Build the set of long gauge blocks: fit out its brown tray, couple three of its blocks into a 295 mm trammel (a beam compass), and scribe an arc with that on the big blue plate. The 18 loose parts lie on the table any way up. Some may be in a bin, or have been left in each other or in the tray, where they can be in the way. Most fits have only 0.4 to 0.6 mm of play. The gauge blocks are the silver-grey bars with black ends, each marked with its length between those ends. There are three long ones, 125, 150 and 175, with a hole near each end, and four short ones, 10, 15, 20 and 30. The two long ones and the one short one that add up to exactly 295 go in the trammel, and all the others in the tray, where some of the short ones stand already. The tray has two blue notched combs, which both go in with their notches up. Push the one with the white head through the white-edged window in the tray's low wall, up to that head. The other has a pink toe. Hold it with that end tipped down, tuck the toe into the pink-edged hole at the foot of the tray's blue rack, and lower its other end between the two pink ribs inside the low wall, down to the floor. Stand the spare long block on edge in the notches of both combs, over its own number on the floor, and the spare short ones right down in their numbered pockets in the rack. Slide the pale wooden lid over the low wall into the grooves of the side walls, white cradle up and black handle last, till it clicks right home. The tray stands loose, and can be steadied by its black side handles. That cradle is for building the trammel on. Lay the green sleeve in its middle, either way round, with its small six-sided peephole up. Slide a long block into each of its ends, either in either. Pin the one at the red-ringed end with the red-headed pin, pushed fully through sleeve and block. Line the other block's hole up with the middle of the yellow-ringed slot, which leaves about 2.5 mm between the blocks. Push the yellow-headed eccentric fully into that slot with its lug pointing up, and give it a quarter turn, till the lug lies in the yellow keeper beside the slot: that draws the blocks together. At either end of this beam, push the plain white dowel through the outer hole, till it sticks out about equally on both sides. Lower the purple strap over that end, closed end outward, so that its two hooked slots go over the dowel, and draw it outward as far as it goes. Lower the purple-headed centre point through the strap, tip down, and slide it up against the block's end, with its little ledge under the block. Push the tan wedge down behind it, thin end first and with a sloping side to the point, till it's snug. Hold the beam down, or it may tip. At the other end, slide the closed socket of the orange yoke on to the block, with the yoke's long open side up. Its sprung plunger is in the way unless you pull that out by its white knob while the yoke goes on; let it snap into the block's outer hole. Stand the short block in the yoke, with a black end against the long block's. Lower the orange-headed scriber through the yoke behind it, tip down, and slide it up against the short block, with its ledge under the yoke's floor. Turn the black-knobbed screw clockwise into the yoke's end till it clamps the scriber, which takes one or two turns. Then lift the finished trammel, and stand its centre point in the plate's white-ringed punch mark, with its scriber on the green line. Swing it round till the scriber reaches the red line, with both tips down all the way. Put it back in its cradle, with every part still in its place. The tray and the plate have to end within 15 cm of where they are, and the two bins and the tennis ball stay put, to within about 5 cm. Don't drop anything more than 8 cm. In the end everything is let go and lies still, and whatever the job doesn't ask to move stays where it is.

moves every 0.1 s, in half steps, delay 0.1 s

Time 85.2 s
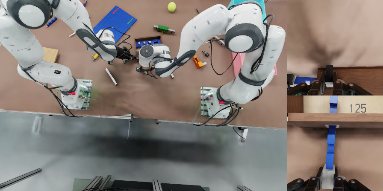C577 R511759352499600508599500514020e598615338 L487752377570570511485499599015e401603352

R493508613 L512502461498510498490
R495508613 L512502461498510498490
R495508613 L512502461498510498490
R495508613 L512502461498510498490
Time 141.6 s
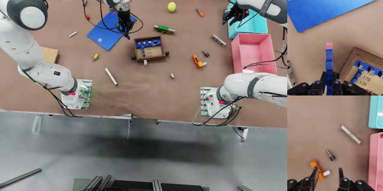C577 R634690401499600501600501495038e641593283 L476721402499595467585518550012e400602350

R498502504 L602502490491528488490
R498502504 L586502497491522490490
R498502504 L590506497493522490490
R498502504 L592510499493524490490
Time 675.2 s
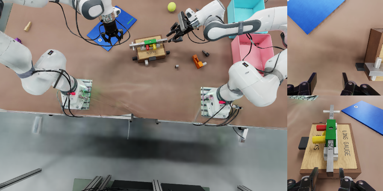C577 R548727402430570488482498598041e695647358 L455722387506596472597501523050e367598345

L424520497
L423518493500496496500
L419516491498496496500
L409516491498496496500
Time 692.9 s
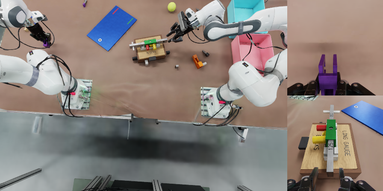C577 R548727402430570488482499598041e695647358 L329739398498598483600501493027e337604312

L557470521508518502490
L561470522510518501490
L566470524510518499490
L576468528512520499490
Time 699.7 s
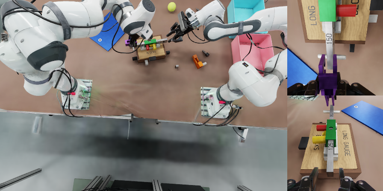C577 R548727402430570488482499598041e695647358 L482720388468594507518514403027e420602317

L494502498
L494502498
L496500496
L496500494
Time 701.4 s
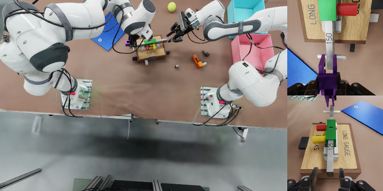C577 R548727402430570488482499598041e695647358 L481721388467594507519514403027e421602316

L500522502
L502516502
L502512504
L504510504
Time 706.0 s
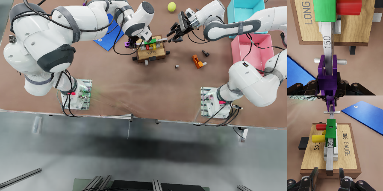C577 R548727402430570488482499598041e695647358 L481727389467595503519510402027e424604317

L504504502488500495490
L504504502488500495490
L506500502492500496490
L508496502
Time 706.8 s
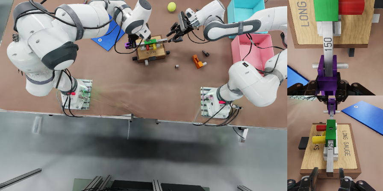C577 R548727402430570488482499598041e695647358 L481730389471596496519502402027e426605319

L498484498
L496488498
L494492498
L494494496
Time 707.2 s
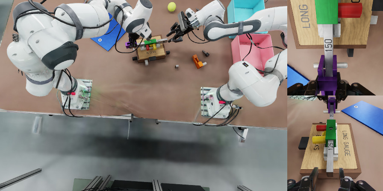C577 R548727402430570488482499598041e695647358 L482729389471596496519502402027e426605319

L496496496
L496496496
L496496496
L496496498
L496498498
L496500498
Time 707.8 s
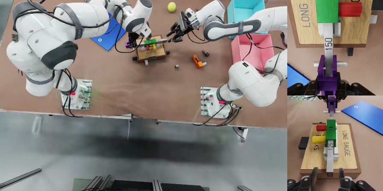C577 R548727402430570488482499598041e695647358 L481728389471596495520501402027e426605319

L496502498
L496502498
L496502498
L496502498
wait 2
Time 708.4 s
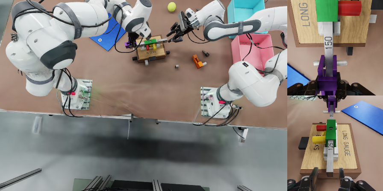C577 R548727402430570488482499598041e695647358 L481728389471596495520501402027e425605319

hold
hold
hold
hold
L502502502500500502490
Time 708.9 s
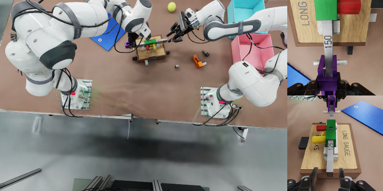C577 R548727402430570488482499598041e695647358 L481728389471595495519501402027e425605319

L502502500500500506490
L502504500499498510490
L500504500499498514490
L502504500499498518490
L504506504499498520490
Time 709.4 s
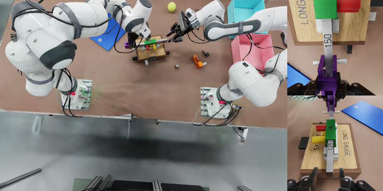C577 R548727402430570488482499598041e695647358 L480728388469595495519501402027e425605319

L506510506499498518490
L508514508499498518490
L508518506499498514490
L508520506499498512490
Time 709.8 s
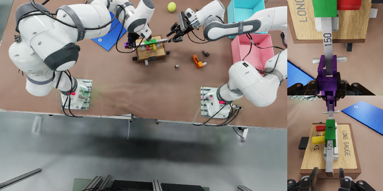C577 R548727402430570488482499598041e695647358 L480727388465593494519501402027e427606319

L508522506501498510490
L508522506498498508490
L508522504498498508490
L508524504498498506490
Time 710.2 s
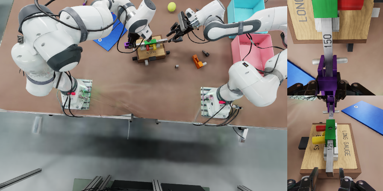C577 R548727402430570488482499598041e695647358 L479728388463593495519502402027e429607318

L508522504498498506490
L510520503498498506490
L510520503498498506490
L510520503498498506490
L510520503498498506490
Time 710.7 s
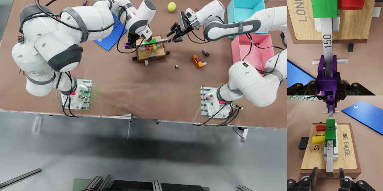C577 R548727402430570488482499598041e695647358 L479729388463593495519502402027e429608318

L510518503
L508514502
L504512500
L502506500
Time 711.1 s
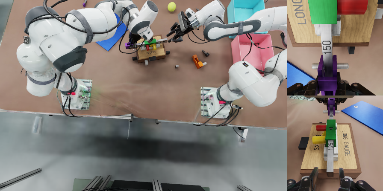C577 R548727402430570488482499598041e695647358 L481731389460592495519503402027e432610319

hold
L500490500
L500488500
L500488500
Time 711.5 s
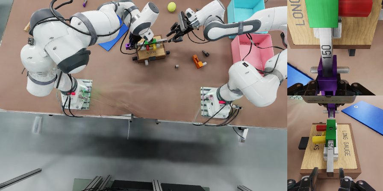C577 R548727402430570488482499598041e695647358 L481733389459591494520503402027e434612319

L500490500
L500490500
L500490498
L498492498
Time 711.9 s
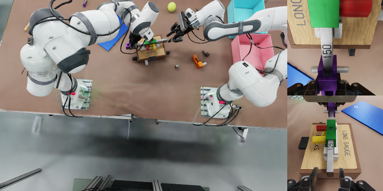C577 R548727402430570488482499598041e695647358 L481732389459591494520502402027e434612319

L498494498
hold
hold
L498504498
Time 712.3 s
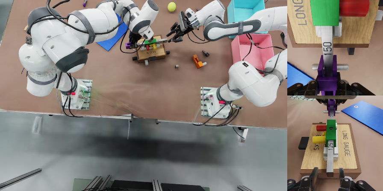C577 R548727402430570488482499598041e695647358 L481730389460592493520502402027e433611319

L496506498
L496508498
L496506498
L496506498
L498504498
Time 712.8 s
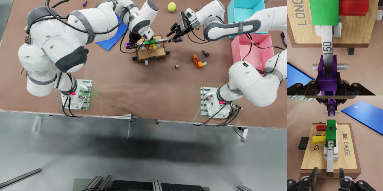C577 R548727402430570488482499598041e695647358 L481731389461592493520502402027e433611319

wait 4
L498504500
L498510500500498502490
L498512500
L498516500
L498520498
L498524498
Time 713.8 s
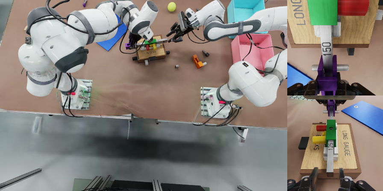C577 R548727402430570488482499598041e695647358 L481731389461592494520502402027e433611319

L496526498
L496524498
L498522498
L498520498498496504490
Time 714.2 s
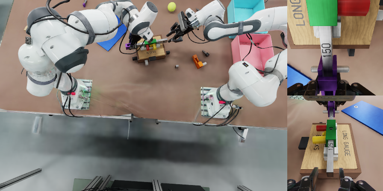C577 R548727402430570488482499598041e695647358 L481732389461592494519502402027e433611319

L498518498498496504490
L498518498498496504490
L498518498498496504490
L498518498498496504490
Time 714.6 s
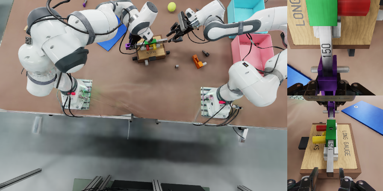C577 R548727402430570488482499598041e695647358 L481733389461592494519502402027e433611319

L498516498
L498512500
L504502502
L508496502
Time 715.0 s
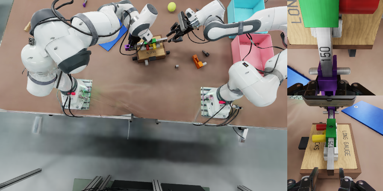C577 R548727402430570488482499598041e695647358 L479735388459591493521502402027e435612319

L510496503
L508498504
L508498502
L506500502
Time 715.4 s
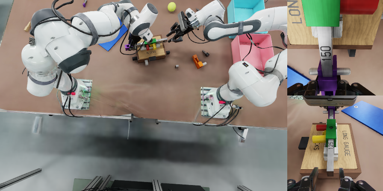C577 R548727402430570488482499598041e695647358 L480735388459591492521501402027e435612319

L506502502
L504502502
L504502502
L504502502
L502502500
L498500500
L494500498502498502490
L490500497
L488500497
L484500497
L482500495
L480500495
L476498493
L474498494
L474498494
L474498494
L474498494
L474498494
L474498494
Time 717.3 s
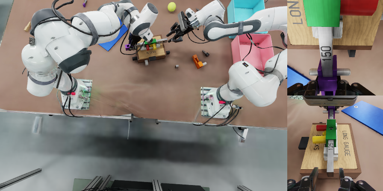C577 R548727402430570488482499598041e695647358 L480735388459591493521502402027e435612319

L474498494
L474498494
L474498494
L476496493
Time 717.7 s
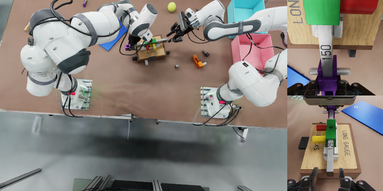C577 R548727402430570488482499598041e695647358 L479735388460591494522503402027e434612318

L478496495
L478496495
L478496495
L478496495
L478496495
L478496495
L480496495
L480496495
L480496495
L480496495
L482496495496500506490
L482494493496498506490
L484492493494498508490
L484492493494498508490
L484492493496500508490
L482492493496500508490
L480492493498502508490
L478492493498502508490
L480492493498502508490
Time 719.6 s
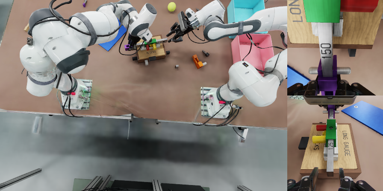C577 R548727402430570488482499598041e695647358 L479735388460591493522502402027e434612318

L482492495498502508490
L484492495500502508490
L486492495500502506490
L492494496
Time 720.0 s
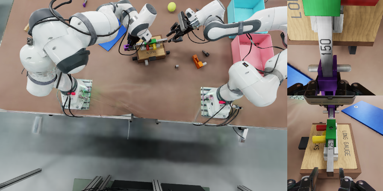C577 R548727402430570488482499598041e695647358 L477735388458591493522503402027e434612318

L492494496
L492494496
L492494496
L492494496
L492494496
L492494496
L492494496
L492494496
L492494496
L494496496
L496498496498500500490
L496498496
L496498496
L496498496
L496498496
L496498496
L496498496
L496498496
L496498496
L496498496
L496498496
L496498496
L496498496
L496498496
L496498496498500500514
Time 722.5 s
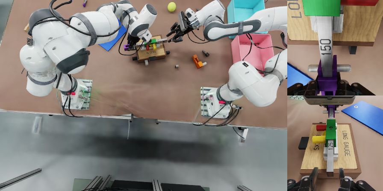C577 R548727402430570488482499598041e695647358 L477735388458591494522503402027e434612318

L496498496498500500514
L496498496498500500514
L500498500498502498507
L514492505
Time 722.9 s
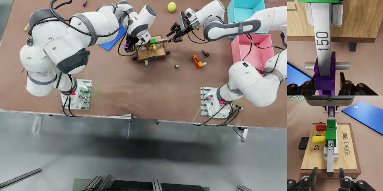C577 R548727402430570488482499598041e695647358 L475736386456589492523502403041e434611318

L521488509502504494500
L521490509502504494500
L519492509502504494500
L512496507
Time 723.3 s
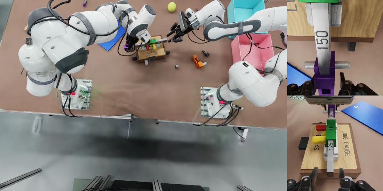C577 R548727402430570488482499598041e695647358 L476735386458590492522502403041e433611318

L506500506
L502502504
L500504504
L500502504
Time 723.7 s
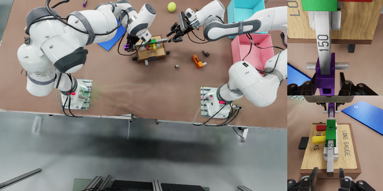C577 R548727402430570488482499598041e695647358 L477734387459591493522502402041e433610318

L498502504
L498502504
L498502504
L498502504
L498502504
L498502504
L500502504
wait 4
L510480503
L520458505
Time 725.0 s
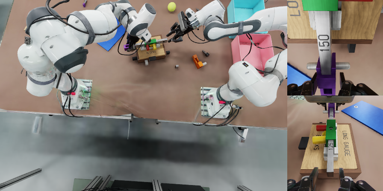C577 R548727402430570488482499598041e695647358 L477734387459591493521502402041e433610319

L528436504
L530420504
L525408511502496502495
L517402515504492500495
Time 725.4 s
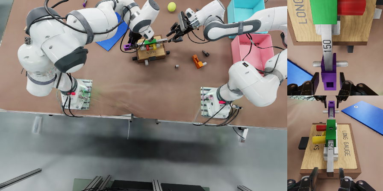C577 R548727402430570488482499598041e695647358 L481727389459591494519502402041e432610319

L486420531512486495495
L456438541517482491500
L431456544521478489500e424446495
L439474522515480489500e429452492
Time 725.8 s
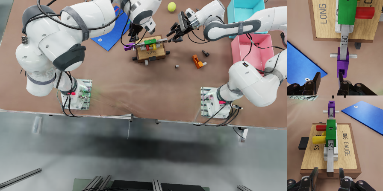C577 R548727402430570488482498598041e695647358 L481716397459591500522509403036e430609319

L435488514515480487500
L433496514517480485500
L425498524521478483500
L438502510515482485500
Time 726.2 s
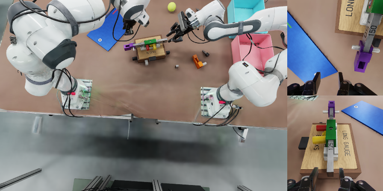C577 R548727402430570488482498598041e695647358 L472712407462592508530520407036e423604319

L438506508513480481500
L436510510513480479500
L431512520517478479500
L446516503509482479500e396464536
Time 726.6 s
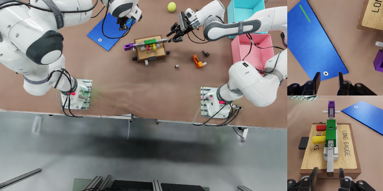C577 R548727402430570488482498598041e695647358 L463710415466593517537530412036e414599321

L448522501507482478500
L446526507509482477500
L441530516513480475500
L462538496504484474500
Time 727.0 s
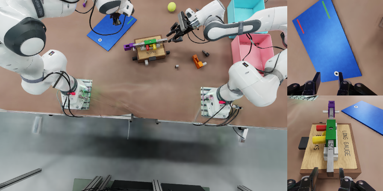C577 R548727402430570488482498598041e695647358 L452707424468591526544539419036e401595326

L468542494500484468500
L464536504502484466500
L455528519510482469500
L466524506509484475500
